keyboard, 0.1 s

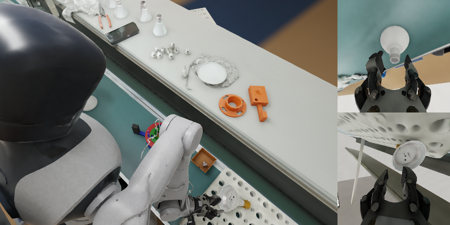R 219 927 91, 90 44 -1, -17 34 92, 36. L -522 960 719, 0 100 0, 20 0 -98, 54. Camera 1065, 0 85 52, 100 0 0

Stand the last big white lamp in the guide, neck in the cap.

L> d1 f3 x3
